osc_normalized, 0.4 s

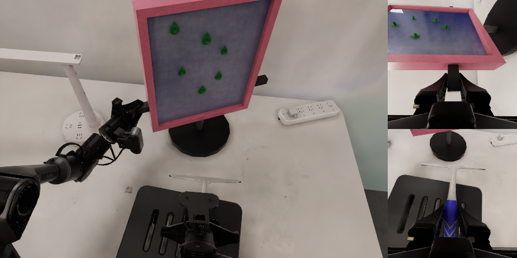R 202 -26 155, 55 -3 -83, 2 -100 5, 29. L 498 185 200, 90 -44 -6, -7 0 -100, 23. Camera 9 -3 805, 58 3 -81, 11 -99 4

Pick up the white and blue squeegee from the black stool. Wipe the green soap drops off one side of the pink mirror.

[0.218, -0.186, 0.023, -0.132, -0.014, 0.185, 1.00, -0.120, -0.074, 0.006, -0.009, -0.002, 0.020, 0.63]
